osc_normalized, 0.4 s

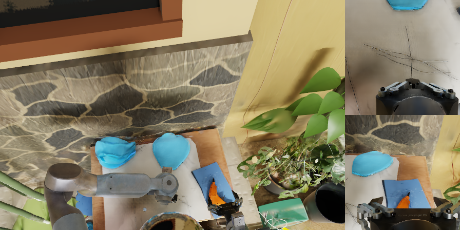R 295 -222 108, 80 10 -59, 13 -99 1, 103. L 293 12 39, 0 0 -100, -20 -98 -1, 1. Camera 22 -5 1384, 47 -3 -88, -9 -100 -1

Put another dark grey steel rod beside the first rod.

[0.000, 0.000, 0.000, 0.000, 0.000, 0.000, -1.00, -0.012, 0.056, 0.013, -0.010, 0.004, 0.033, 1.00]
